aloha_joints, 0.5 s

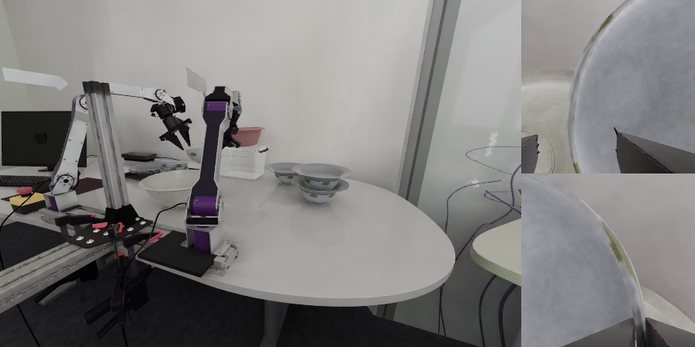R joints 19 125 124 -78 -27 23, 405 -69 194, -1 47 -88, -1 -88 -47, 5. L joints -20 112 108 -70 25 -36, 381 78 216, 11 -48 -87, 22 -84 49, 35. Camera -372 -583 348, 90 36 -27, 37 -93 0
[-0.343, 1.958, 1.885, -1.215, 0.432, -0.636, 0.39, 0.326, 2.183, 2.159, -1.356, -0.466, 0.397, 0.06]

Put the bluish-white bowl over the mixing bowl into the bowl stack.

[-0.363, 1.963, 1.825, -1.136, 0.422, -0.662, 0.40, 0.326, 2.183, 2.159, -1.356, -0.466, 0.397, 0.00]
